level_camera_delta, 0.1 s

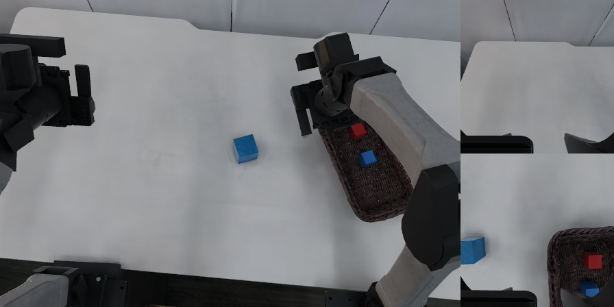R 210 747 331, -4 97 25, 97 -2 23, 69. L -286 625 324, 3 70 72, 100 1 -6, 74. Camera 877, 2 94 35, 100 -2 0

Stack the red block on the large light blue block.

R535500506497494501501 L500500500500500500500
